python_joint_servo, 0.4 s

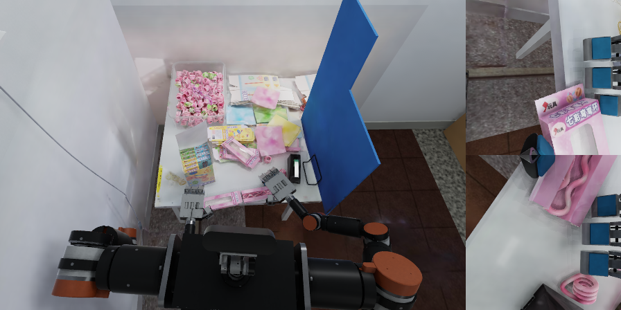R joints 143 -68 -17 78 -65 -43 -59, 455 -165 26, 11 -15 -98, -99 -8 -10, 47, tips -99 -57 141, -113 -132 143, -76 -133 135, -49 -146 130. L joints -95 -89 -11 75 -96 79 -101, 354 173 23, 5 2 -100, 84 55 5, 55, tips -101 57 140, -114 138 143, -77 138 136, -47 148 130. Camera -85 13 1311, 50 2 -86, 6 -100 2
right.servo_j([2.503, -1.186, -0.304, 1.355, -1.138, -0.752, -1.029])
right.gripper.move(0.047)
right.move_thumb(-0.099, -0.057, 0.141)
right.move_index(-0.113, -0.132, 0.143)
right.move_middle(-0.076, -0.133, 0.135)
right.move_ring(-0.049, -0.146, 0.130)
left.servo_j([-1.659, -1.556, -0.199, 1.316, -1.675, 1.383, -1.768])
left.gripper.move(0.055)
left.move_thumb(-0.101, 0.057, 0.140)
left.move_index(-0.114, 0.138, 0.143)
left.move_middle(-0.077, 0.138, 0.136)
left.move_ring(-0.047, 0.148, 0.130)

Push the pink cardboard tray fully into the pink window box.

right.servo_j([2.514, -1.192, -0.311, 1.335, -1.158, -0.736, -0.999])
right.gripper.move(0.046)
right.move_thumb(-0.100, -0.058, 0.141)
right.move_index(-0.114, -0.132, 0.143)
right.move_ring(-0.048, -0.146, 0.130)
left.servo_j([-1.659, -1.556, -0.199, 1.314, -1.674, 1.383, -1.772])
left.gripper.move(0.054)
left.move_index(-0.114, 0.139, 0.143)
